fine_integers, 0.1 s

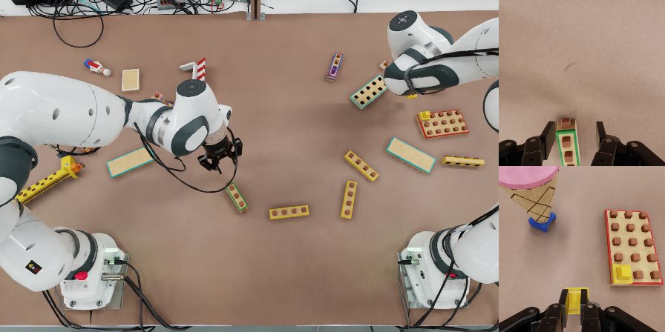R 553 -541 87, -1 -48 -88, -99 -14 9, 17. L 270 108 83, -18 -16 -97, 45 -89 6, 50. Camera -89 23 1038, 35 1 -94, 0 -100 -1
55348,-54135,8662,20739,-17527,4381,1697,26988,10798,8299,29261,6918,-3272,5001

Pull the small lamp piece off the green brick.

55820,-55053,8077,19695,-18328,5312,0,30495,13278,10199,29655,5812,-2942,4968
